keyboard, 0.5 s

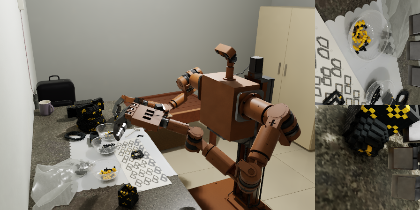R -236 805 1962, -14 86 -49, 63 -31 -71, 47, tips -132 -49 135, -162 -117 130, -120 -131 129, -98 -157 116. L -93 616 1330, -4 94 35, -87 14 -48, 75, tips -132 52 135, -168 137 128, -142 165 127, -116 189 115. Base. Head -9 43. Camera 868, 0 34 94, 100 0 0

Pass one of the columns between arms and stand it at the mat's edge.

R> d1 f3 w1 z31 thumb 1 2 2 index -13 -11 1 middle -25 -21 1 ring -25 -22 2 L> x1
